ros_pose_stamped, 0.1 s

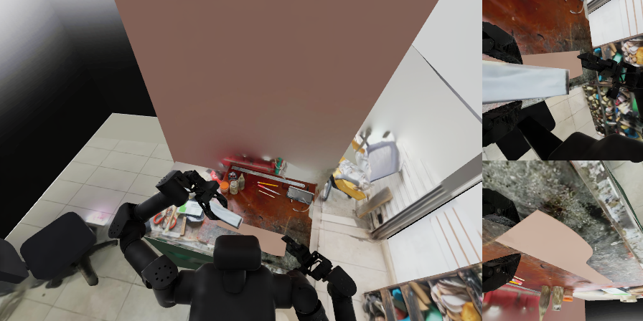R 272 -253 35, 65 50 -57, 44 36 82, 41. L 317 69 241, -30 -56 -77, -89 46 1, 58. Camera -108 -12 1156, 64 0 -77, 3 -100 2
right_pose: {position: {x: 0.2723, y: -0.2532, z: 0.0351}, orientation: {x: 0.383, y: 0.799, z: 0.415, w: 0.207}}
right_gripper: {position: 0.0415}
left_pose: {position: {x: 0.3169, y: 0.0692, z: 0.2408}, orientation: {x: 0.487, y: -0.804, z: 0.174, w: 0.293}}
left_gripper: {position: 0.0577}

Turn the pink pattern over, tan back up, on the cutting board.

right_pose: {position: {x: 0.2730, y: -0.2487, z: 0.0365}, orientation: {x: 0.434, y: 0.801, z: 0.361, w: 0.198}}
right_gripper: {position: 0.0483}
left_gripper: {position: 0.0167}
